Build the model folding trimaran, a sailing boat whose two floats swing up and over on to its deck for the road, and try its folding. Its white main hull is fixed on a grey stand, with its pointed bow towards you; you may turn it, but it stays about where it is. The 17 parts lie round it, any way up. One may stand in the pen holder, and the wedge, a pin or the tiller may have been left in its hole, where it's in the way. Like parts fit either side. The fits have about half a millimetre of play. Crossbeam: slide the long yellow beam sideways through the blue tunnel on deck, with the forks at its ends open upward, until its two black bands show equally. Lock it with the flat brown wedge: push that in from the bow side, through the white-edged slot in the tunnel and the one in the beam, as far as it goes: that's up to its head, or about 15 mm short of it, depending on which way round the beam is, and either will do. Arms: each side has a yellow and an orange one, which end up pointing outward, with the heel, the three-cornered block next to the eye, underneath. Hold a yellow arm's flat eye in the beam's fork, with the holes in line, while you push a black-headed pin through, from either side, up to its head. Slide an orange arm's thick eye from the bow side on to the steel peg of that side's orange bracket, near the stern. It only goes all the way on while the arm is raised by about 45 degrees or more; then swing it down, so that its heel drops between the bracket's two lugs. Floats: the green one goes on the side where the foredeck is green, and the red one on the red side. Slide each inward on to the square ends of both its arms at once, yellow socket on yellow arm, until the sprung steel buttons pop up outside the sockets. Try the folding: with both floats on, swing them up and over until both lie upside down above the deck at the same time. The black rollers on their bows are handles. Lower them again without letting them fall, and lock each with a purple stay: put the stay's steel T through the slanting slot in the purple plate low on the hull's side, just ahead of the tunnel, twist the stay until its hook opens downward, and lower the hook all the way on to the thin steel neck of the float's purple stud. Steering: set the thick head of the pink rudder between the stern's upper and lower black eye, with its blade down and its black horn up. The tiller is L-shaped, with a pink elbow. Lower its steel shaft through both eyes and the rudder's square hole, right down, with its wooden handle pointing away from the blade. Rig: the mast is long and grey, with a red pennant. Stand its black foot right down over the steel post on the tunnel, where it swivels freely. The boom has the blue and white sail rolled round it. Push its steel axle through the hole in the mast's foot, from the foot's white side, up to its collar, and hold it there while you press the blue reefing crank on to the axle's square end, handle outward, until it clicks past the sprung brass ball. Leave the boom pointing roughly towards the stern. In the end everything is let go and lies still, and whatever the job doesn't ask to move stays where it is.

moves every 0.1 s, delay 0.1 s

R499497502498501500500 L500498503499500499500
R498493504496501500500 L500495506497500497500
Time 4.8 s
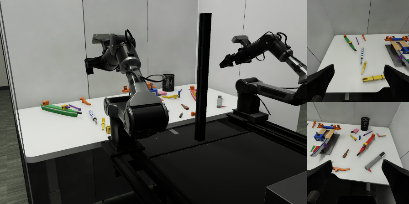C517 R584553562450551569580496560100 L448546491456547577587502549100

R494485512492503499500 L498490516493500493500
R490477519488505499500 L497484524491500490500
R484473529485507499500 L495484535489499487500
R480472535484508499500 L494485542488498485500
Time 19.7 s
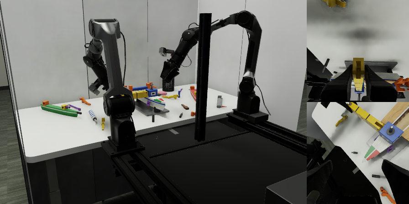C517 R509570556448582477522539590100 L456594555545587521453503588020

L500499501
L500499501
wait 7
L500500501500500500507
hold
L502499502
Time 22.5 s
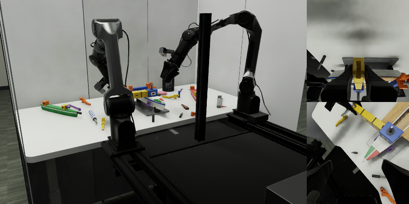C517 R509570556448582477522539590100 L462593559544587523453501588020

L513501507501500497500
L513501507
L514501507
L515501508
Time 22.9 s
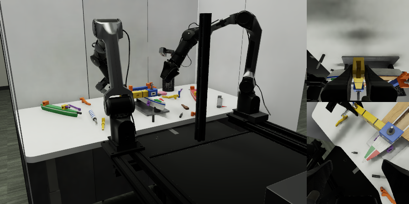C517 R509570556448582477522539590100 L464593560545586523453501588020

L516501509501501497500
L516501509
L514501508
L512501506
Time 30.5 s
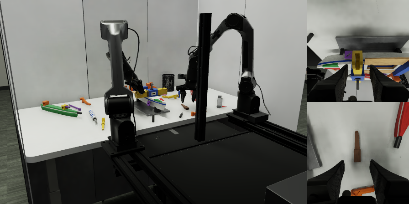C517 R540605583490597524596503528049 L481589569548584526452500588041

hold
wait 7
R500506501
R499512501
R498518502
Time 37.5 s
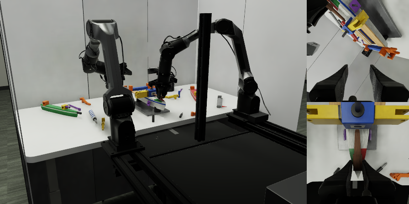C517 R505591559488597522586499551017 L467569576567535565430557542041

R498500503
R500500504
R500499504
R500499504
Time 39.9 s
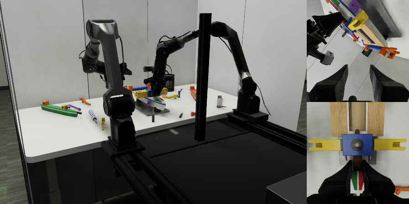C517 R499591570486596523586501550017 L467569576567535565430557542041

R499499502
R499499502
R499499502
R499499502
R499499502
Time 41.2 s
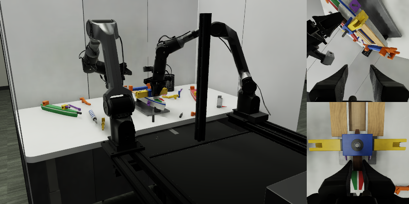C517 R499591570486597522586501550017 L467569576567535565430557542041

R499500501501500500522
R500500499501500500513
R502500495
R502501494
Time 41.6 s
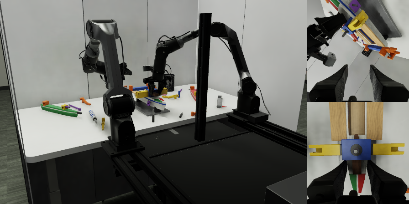C517 R498591572485596523587501550038 L467569576567535565430557542041

R502501494
R502501494
R503496493
R504492491
R507477488
R510463484
R530471496493507496500
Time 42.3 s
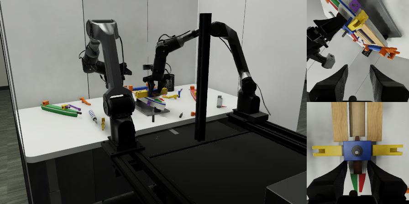C517 R498586572484596524587502549038 L467569576567535565430557542041

R549487507487513493500
R565509514481520491500
R574523516478523490500
R579528510475527492500
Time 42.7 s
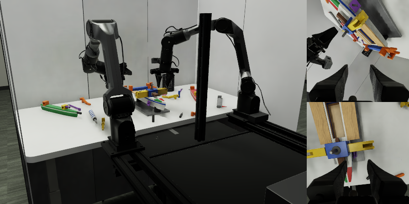C517 R517586580494599509596503527038 L467569576567535565430557542041

R580528503473530495500
R578525493472533498500
R573522486472535501500
R564517479474537504500
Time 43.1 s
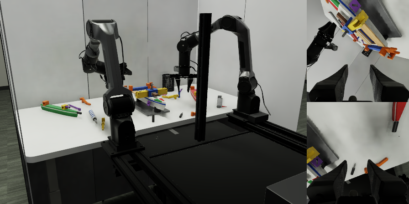C517 R541593583497599485600502491038 L467569576567535565430557542041

R556514475475538506500
R545510471477538508500
R537508469479537509500
R522513470483530508500
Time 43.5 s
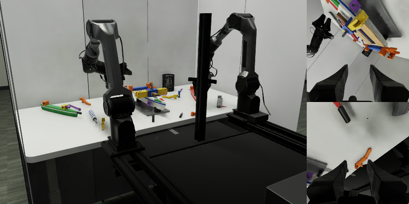C517 R560598577476591467583501444038 L467569576567535565430557542041

R511520472487523507500
R501521479493513505500
R497519483495506503500
R496512486496502501500
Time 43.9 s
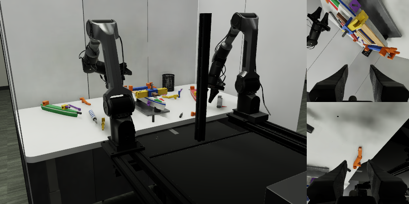C517 R561603573466588467573502432038 L467569576567535565430557542041

R497506487496500500500
R498502486496500500500
R498501486496499500500
R498501485496499500500
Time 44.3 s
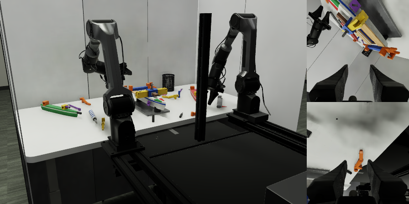C517 R561605574466588468572503431038 L467569576567535565430557542041

R498500485496499500500
R498500485496499500500
R498500485495499500500
R498500486495500500500
R499500486496499500500
R498500485496499500500
R498500485495499500500
R498500485495499500500
R498500486496499500500
R498500485496499500500
R498500485495499500500
R498500486495499500500
R498500486496499500500
R498500485496499500500
R498500486495499500500
R498500486495500500500
R498500486496499500500
R498500485496499500500
R498500485496499500500
R498500486496499500500
R499500490496500500500
R499499493496500500500
R499499495496499500500
R499499494496499501500
R498499492495499501500
R498499489495498500500
R498498488495498500500
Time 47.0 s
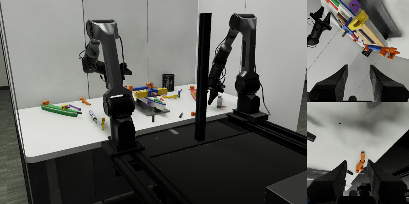C517 R561605576465588468572503430038 L467569576567535565430557542041

R498498487495498500500
R498498487495498500500
R498498487495498500500
R498498487495499500500
R498499487495499500500
R498499487495498500500
R498499484495498500500
R498499481495499500500
R497499478495499500500
R498499478495499500500
R498499480496498500500
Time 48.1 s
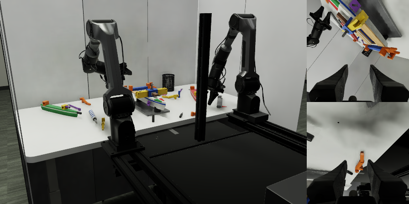C517 R562605574466588466572502431038 L467569576567535565430557542041

R497498484497499500500
R497498486497499501500
R497498486497499501500
R497499486497499500500
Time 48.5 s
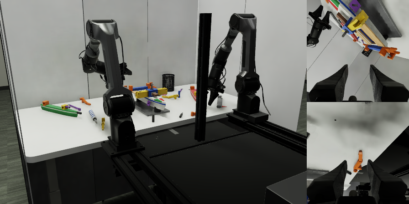C517 R561605574466588466573502431038 L467569576567535565430557542041

R497499486497499500500
R497498487497500500500
R498498486496500500500
R498498486496500501500
R498498486496499501500
R498498486496499500500
R497498486496499500500
R497498486496499500500
R498498486496499500500
R498498486496499501500
R498499486496499501500
R498498486496499500500
R497498486496499500500
R498498486496500500500
R498498486496500500500
R498498486496499500500
R498498486496499500500
R498498486496500500500
R498498486496500500500
R498498486496499500500
R497500485496499501500
R497503485496499501500
R495509482496499501500
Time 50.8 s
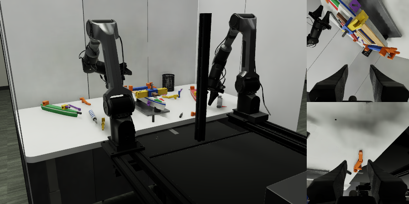C517 R561605574465588467572503431038 L467569576567535565430557542041

R493516480495499501500
R493519480495499501500
R494518481495499500500
R495514482496499500500
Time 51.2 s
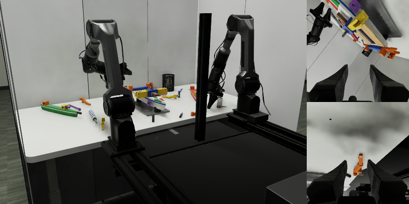C517 R560610572465587466572502431038 L467569576567535565430557542041

R495512482496499500500
R496507483496499500500
R497503484496499500500
R498501485496499500500
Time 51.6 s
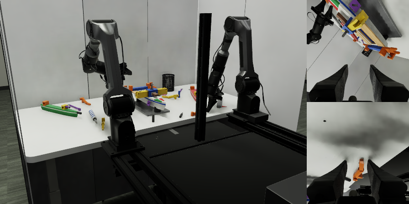C517 R559613572465587467572503431038 L467569576567535565430557542041

R499500484496499500500
R499500484496499500500
R499500484495499500500
R499500484495499500500
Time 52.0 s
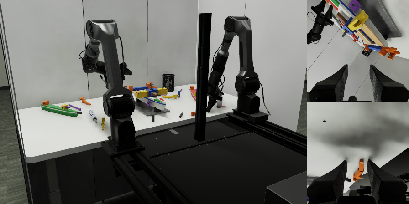C517 R559614571465587466572503431038 L467569576567535565430557542041

R498500485496499500500
R498499485496499500500
R498499485496499500500
R499500485495499500500
R499499485495499500500
R498499485496499500500
R498499485496499500500
R498499485496499500500
R498499485496499500500
R499499485496499500500
R499499485496499500500
R498499485496499500500
R498499485496499500500
R498499485496499500500
R499499485496499500500
R499499485496499500500
R499499487496499500500
R499499488496499500500
R499499487496499500500
R499499486496499500500
R499499484495499500500
R499499481494499500500
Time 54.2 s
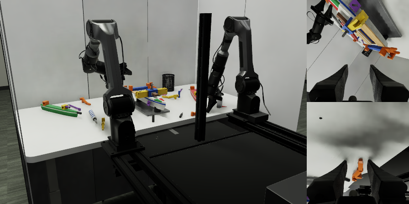C517 R559614570465587466573502431038 L467569576567535565430557542041

R499499482494499500500
R499499484495499500500
R499499486495499501500
R499499486495499501500
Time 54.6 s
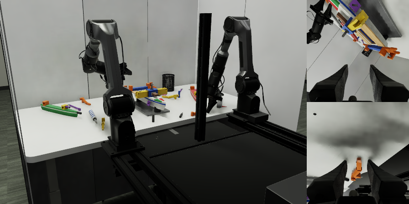C517 R559614569465587465573501431038 L467569576567535565430557542041

R500499487495499500500
R500499487495500500500
R500499487495500500500
R500499487495499500500
R500499487495499500500
R500499487495500500500
R500499487495500500500
R500499487495499500500
R500499487495499500500
R500499487495500500500
R500499487495500500500
R500499487496499500500
R500499487496499500500
R500499487495500500500
R500499487495500500500
R500499487495500500500
R500499487496499500500
R500499487495499500500
R500499487495500500500
R500499487495500500500
R500499487496499500500
R500499487496499500462
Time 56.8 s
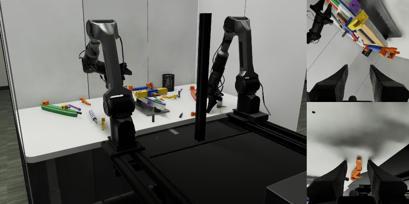C517 R559614569465587464573502432038 L467569576567535565430557542041

R500499487495500500462
R500499489496500500476
R499499489496500500491
R499499489496500500491
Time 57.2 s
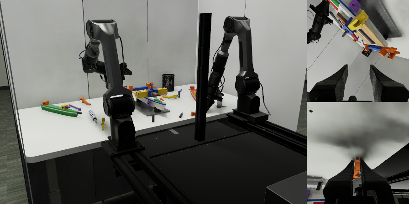C517 R559614568465586464573501431010 L467569576567535565430557542041

R499499489496500500491
R500499489496500500491
R500499489496500500491
R500499490496500500491
R500499491497499500491
R500499491497499500491
R500499491497499500491
R500499491497500500491
R500499491497500500491
R499499492497500500491
R499499493
R499499493
R500499493
R500499493
R500499493
R500499493
R500499493
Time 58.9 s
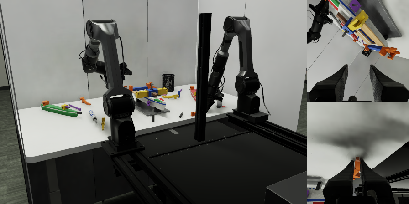C517 R559614567465586463573500431010 L467569576567535565430557542041

R499499495
R499500497
hold
hold
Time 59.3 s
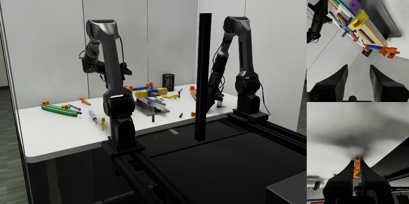C517 R559613566465585461573499432010 L467569576567535565430557542041

hold
hold
R499491501
R499483502
R498475521511499500491
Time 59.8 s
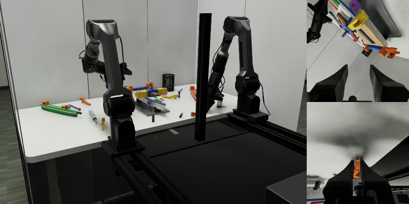C517 R558612565464585460572498431010 L467569576567535565430557542041

R497471542523497499491
R491473564536495499491
R487476577543495499491
R480473583547496502491
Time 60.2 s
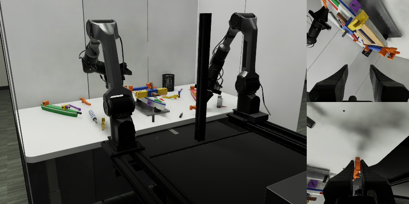C517 R557605578467593482576515437010 L467569576567535565430557542041

R476466585548496504491
R470454582548496506491
R466445580549495508491
R459439573551493510491
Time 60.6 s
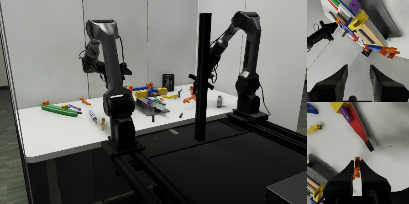C517 R549596602464590525578544455010 L467569576567535565430557542041

R453435567552492511491
R444444550551488511491
R438455536549484510491
R436471515543482510491
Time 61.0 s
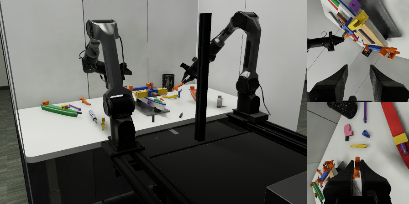C517 R533583618450563559575565494010 L467569576567535565430557542041

R437480498537479511491
R446484495527482511491
R455484500519485510491
R470484508512491508491
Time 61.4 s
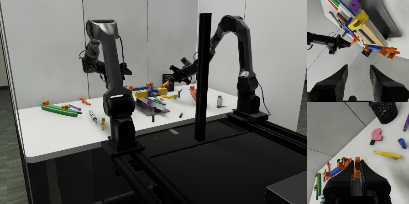C517 R516583617434542563569567527010 L467569576567535565430557542041

R478481513509495506491
R486481511507498505491
R491482509506499505491
R494484507505499504491
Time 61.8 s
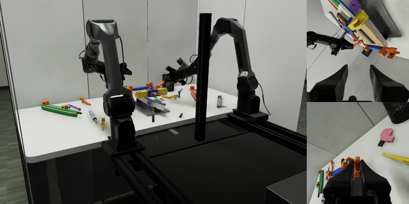C517 R512583618431538561566568532010 L467569576567535565430557542041

R495484506505499504491
R495483506505500504491
R495483507505500504491
R495483507505500504491
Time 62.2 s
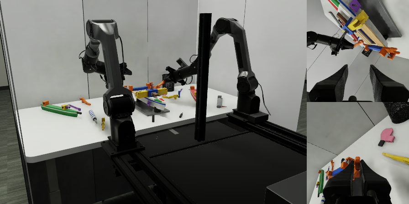C517 R512583618431538561566568533010 L467569576567535565430557542041

R495484507505500504491
R495484506505500504491
R495484506505500504491
R496484507505500504491
R496484507505500504491
R495484507505500504491
R495484506505500504491
R495484506505500504491
R496484507505500504491
R496484507505500504491
R495484507505500504491
R495484506505500504491
R495484506505500504491
R496484507505500504491
R496484507505500504491
R495484506505500504491
R495484506505500504491
R495484507505500504491
R497488504505500504491
R498492501505500504491
R498495500505500504491
R499494500505500503491
R498491501505499503491
R497489502505499503491
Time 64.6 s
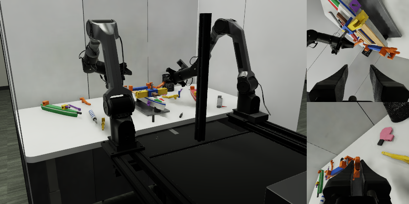C517 R512584618431538561566568532010 L467569576567535565430557542041

R497488503505499503491
R497488503504500503491
R497489503504500503491
R497488503504499503491
R497488503504499503491
R497489503504499503491
R497489503504500503491
R497488503504500503491
R496482507504500503491
R494476511504499503491
R494477510504499503491
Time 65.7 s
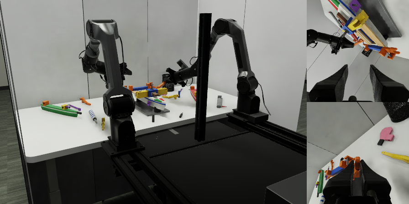C517 R512584618431538561566568532010 L467569576567535565430557542041

R495477509505499504491
R496480507505500504491
R496481507505500504491
R496481507505500504491
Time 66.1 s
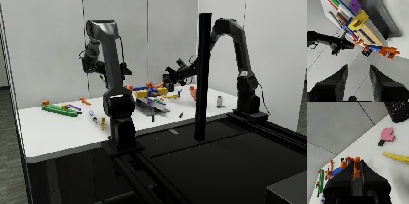C517 R512584618430538561566568532010 L467569576567535565430557542041

R496481507505500504491
R496481507505500504491
R496480507505500504491
R497483506505500503491
R499488504504500502491
R500492503503500501491
